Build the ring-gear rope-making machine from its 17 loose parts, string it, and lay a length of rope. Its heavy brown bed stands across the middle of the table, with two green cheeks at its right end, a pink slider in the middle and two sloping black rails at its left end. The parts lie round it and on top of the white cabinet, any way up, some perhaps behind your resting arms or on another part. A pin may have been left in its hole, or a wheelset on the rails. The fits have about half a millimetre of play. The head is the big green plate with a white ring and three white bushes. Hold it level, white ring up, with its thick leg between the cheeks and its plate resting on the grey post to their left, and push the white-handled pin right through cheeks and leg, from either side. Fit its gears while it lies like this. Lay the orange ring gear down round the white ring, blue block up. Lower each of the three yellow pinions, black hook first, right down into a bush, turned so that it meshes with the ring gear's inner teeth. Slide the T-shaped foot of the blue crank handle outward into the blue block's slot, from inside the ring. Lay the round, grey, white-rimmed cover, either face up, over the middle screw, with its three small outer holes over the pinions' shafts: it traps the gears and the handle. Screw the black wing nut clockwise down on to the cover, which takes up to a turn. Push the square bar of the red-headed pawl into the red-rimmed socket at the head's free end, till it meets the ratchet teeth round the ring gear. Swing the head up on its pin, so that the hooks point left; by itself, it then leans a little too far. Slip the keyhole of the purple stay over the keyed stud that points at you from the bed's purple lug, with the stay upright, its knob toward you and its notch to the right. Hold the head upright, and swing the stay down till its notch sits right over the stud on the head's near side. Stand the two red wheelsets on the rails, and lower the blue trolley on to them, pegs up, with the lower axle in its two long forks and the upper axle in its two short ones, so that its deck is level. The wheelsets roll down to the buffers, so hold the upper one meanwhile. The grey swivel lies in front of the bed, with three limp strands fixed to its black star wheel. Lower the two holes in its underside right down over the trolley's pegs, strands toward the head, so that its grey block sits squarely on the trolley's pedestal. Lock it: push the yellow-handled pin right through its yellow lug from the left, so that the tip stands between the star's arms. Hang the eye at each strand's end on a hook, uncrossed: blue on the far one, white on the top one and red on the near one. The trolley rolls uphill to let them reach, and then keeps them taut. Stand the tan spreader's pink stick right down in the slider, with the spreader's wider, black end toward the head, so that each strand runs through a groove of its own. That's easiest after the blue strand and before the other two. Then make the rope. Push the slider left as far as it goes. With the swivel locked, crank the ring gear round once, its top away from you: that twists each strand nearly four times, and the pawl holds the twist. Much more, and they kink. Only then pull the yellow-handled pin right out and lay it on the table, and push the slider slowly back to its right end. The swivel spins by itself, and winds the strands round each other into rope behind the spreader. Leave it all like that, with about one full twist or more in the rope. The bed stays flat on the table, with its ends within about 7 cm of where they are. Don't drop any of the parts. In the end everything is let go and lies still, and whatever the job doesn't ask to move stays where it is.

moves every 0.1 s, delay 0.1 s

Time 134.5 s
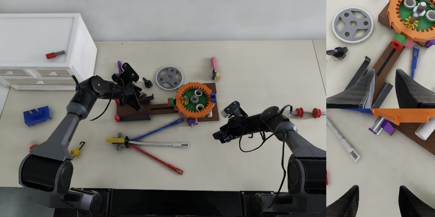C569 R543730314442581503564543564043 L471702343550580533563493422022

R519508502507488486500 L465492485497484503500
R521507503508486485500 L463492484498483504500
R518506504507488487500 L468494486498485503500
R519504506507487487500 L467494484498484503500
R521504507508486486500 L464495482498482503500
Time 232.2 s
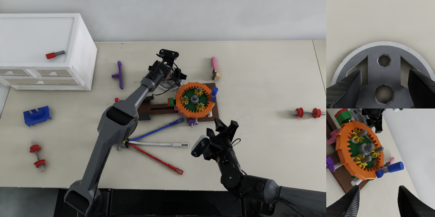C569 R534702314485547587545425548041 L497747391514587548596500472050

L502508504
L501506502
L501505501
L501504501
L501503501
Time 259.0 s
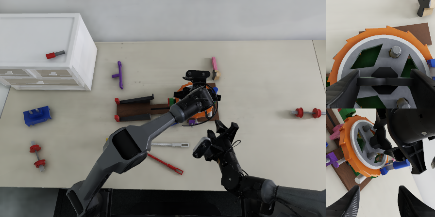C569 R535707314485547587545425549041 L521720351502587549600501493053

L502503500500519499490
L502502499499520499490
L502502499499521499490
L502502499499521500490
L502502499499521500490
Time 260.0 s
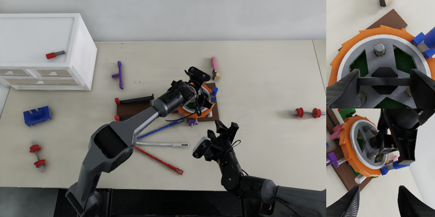C569 R535707314485547587545425549041 L522720351529587540581500441053

L502503499499521500490
L502503499499521500490
L501503498499521500490
L501502498499521500490
L501503498499521500490
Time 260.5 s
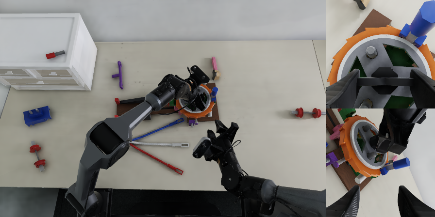C569 R535707314485547587545425549041 L522721351539587529560500420053

L501503498499522500490
L501503498499522500490
L501503498498522501490
L501502498498522501490
L501503498499522501490
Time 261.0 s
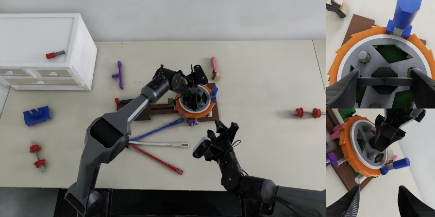C569 R535707314485547587545425549041 L522721350546587516534499406053

L501503498499522500490
L501502498499522500490
L500502498499515500490
L500502498499508500490
L501502499499503500490
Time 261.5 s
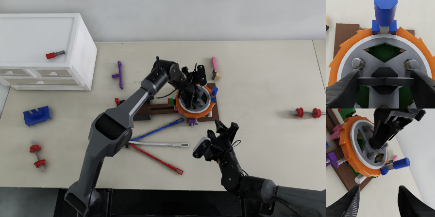C569 R535707314485547587545425549041 L522721350549587503508499400053

L501502499
L500502499
L500502499
hold
hold
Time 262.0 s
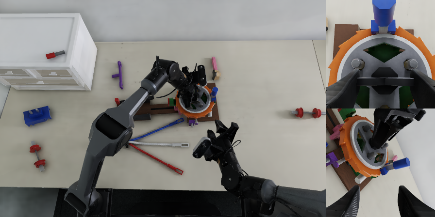C569 R535707314485547587545425549041 L522721350549587502507499400053

hold
hold
hold
L500501500499500500514
L500501500500500500510
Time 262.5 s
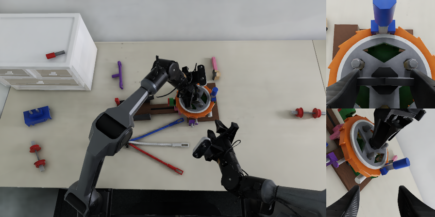C569 R535707314485547587545425549041 L522721350549587502507498400054

L500501500500500500508
L500494500
L501489501
L501489501
L501491501
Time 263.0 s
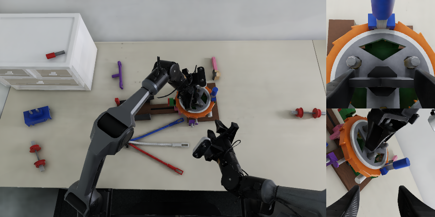C569 R535707314485547587545425549041 L522724350548588500506497400063

L501494501
L500497501
hold
hold
hold
R508499505496506498528 L495489500500500500521
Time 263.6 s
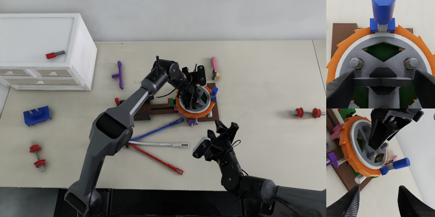C569 R535707314485547587545425549041 L522722350549587501507498400063

R516497510492512496528 L489477500500499499521
R520497511490515496515 L483468506502495499510
R519498509489514497500 L478464513504491498500
R516499506490512497500 L479470514503489498500
R514499504488511498500 L478473518504486498500
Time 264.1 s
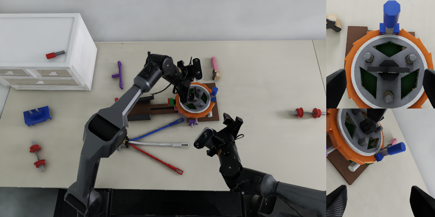C569 R541706317499557582550429549069 L518711352551586507512501401083

R512500503487510499500 L477473521505484498500
R510501502487509499500 L478475520505485498500
R507500501486507501500 L476473521505485497500
R504500500485506502500 L474473521505484497500
R501500500486505502500 L476475520505484497500
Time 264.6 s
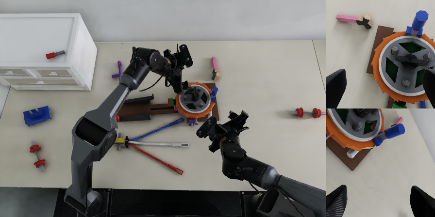C569 R545704318509570571558438554069 L510699360552582523531507405083

R497498500486503504500 L472477520505483497500
R494496500485501506500 L468480520504483497500
R493495500486500506500 L469484519503484498500
R488493501487498508500 L465486519502483498500
R485492502488496509500 L462487519502482498500
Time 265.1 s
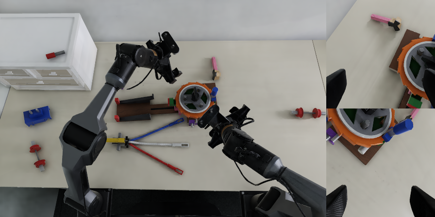C569 R543701318505583556564454562069 L499690367548578539552510415083

R484491503489495509500 L464489517502484498500
R482490506490493509500 L462491517502483499500
R480489509491491509500 L460492517501483499500
R480489510492491509500 L461493516501483499500
R480489512494490509500 L459494515501483499500
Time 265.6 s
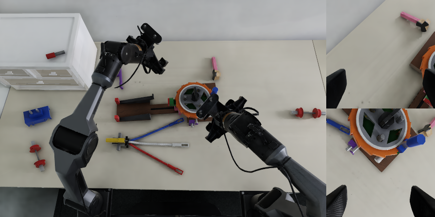C569 R537696319490590543564472572069 L484686374540577550570510429083

R480489515495488509500 L457495513501483498500
R481490516496488509500 L458496512501483499500
R481494519497487508500 L457497511501483499500
R482497522497486507500 L456498511501483499500
R484499523498486506500 L457498510501483499500
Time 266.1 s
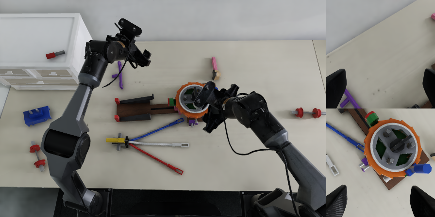C569 R530692325473590534554484583069 L468684378529576559585508447083

R486506525498486505500 L455499508501483499500
R489513527498485504500 L454499507501483499500
R491518528498485503500 L455500506501483499500
R494524528497485502500 L454500505501483499500
R495528529497485502500 L453500503501483499500
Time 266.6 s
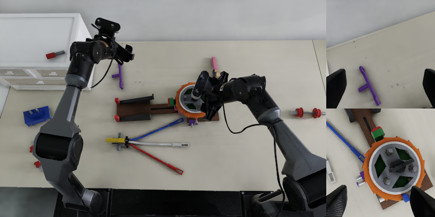C569 R525696335462589524536491593069 L450684380516575564595507468083

R497530528498486501500 L454500502501483499500
R499532528498486502500 L453500500502483499500
R500534528499485504500 L453500499502483499500
R501534528499485505500 L454500499502483499500
R501523519500490504500 L453499497502483499500
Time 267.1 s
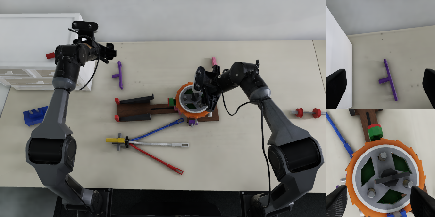C569 R525709345456589512516495599069 L432685380503575567600504491083

R500511511500496502500 L453499495502483499500
R499503505 L454499494502484499500
R499500504 L454499493502484499500
R500501503 L454500492503484499500
R500502503 L457500491503484500500
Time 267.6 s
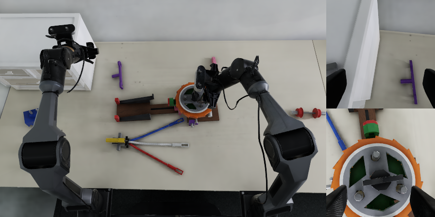C569 R525713349454588509510495599069 L414685377489574567599502514083

R500502502 L469499494502488500500
R500501502 L475498495502491500500
L478498495502492500500
L478499494502492500500
L480499495502493501500
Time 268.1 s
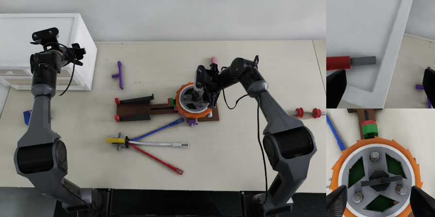C569 R525713349453588509510495599069 L403685374480573566596500530083

L483499496501494501500
L486499497501495501500
L487499497501496501500
L488499497501496501500
L488498498501496501500
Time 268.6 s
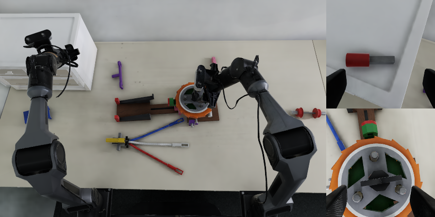C569 R525713349453588509511495599069 L397685372476572565593499536083

L488498498501496501500
L491498499
L494499500
L496499500
L496499500
